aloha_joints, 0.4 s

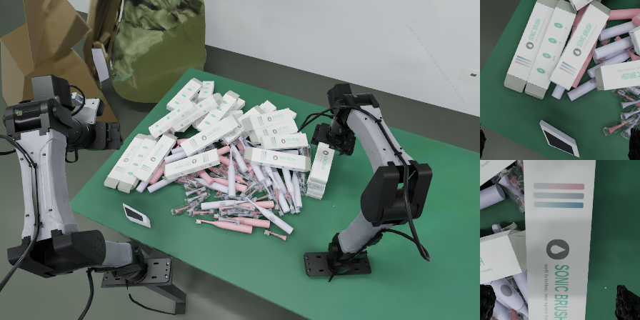R joints 2 93 86 -72 5 25, 329 -313 186, 19 -8 -98, -41 -91 -1, 79. L joints 13 78 100 -85 7 11, 275 356 323, 47 -1 -88, 0 -100 2, 94. Camera -173 4 884, 56 -2 -83, -4 -100 0
[0.226, 1.353, 1.741, -1.479, 0.120, 0.185, 1.00, 0.037, 1.623, 1.498, -1.255, 0.086, 0.435, 0.84]

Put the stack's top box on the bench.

[0.226, 1.353, 1.741, -1.479, 0.120, 0.185, 1.00, 0.028, 1.640, 1.357, -1.113, 0.081, 0.425, 0.83]
